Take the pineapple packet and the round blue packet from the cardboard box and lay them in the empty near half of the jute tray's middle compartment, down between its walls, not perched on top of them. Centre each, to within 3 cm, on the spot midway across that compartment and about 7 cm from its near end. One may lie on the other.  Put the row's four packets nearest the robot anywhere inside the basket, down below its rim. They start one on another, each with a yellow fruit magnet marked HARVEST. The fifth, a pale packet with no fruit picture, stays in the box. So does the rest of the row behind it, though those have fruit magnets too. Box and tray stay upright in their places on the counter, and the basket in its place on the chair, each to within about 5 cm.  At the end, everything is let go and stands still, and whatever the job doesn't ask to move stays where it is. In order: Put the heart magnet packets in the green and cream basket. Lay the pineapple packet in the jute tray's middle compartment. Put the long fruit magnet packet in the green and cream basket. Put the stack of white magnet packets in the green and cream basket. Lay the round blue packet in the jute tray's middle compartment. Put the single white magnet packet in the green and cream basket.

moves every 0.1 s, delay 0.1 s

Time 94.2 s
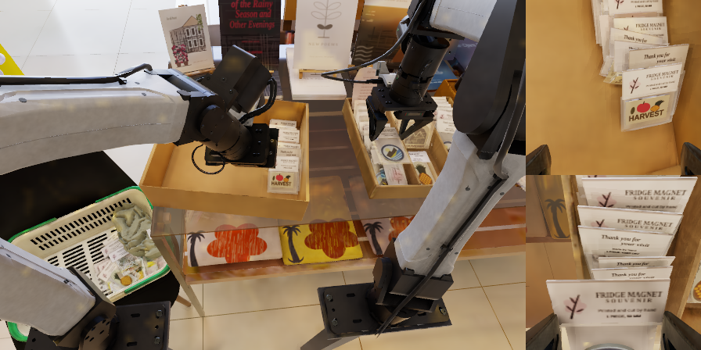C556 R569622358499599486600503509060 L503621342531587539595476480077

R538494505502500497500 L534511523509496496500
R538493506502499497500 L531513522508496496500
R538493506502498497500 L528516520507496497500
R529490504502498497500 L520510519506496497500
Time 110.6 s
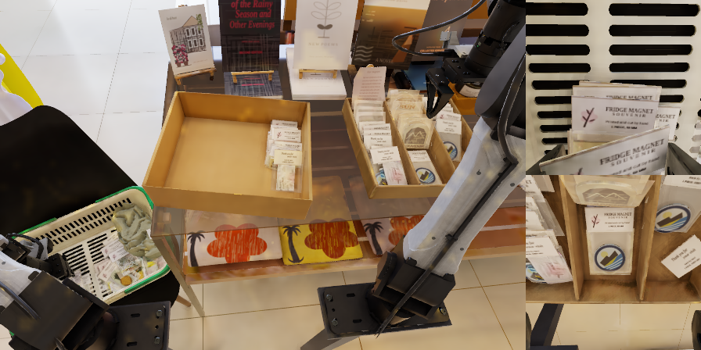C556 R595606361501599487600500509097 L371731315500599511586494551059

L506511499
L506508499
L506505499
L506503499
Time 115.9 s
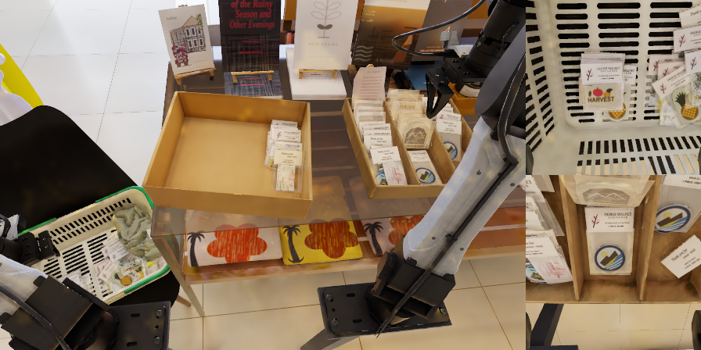C556 R595606361501599487600500509097 L372697314502599511587493549098

hold
hold
hold
hold
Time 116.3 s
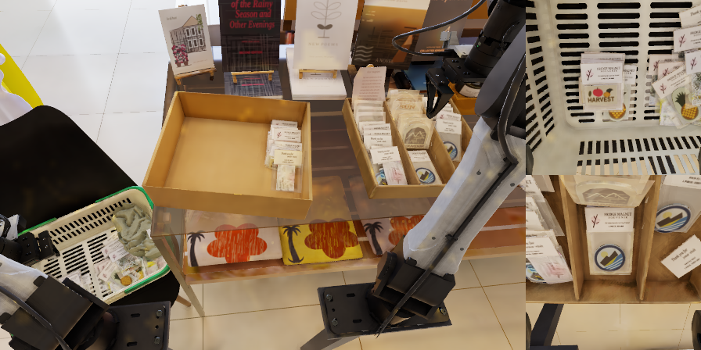C556 R595606361501599487600500509097 L372697314502599511587493549098

hold
hold
hold
hold
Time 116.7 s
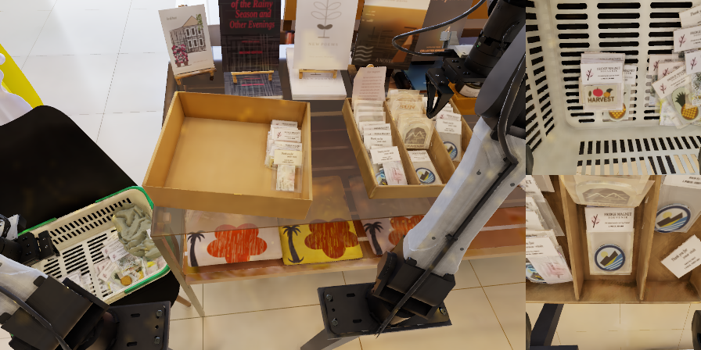C556 R595606361501599487600500509097 L372697314502599512587493549098

done
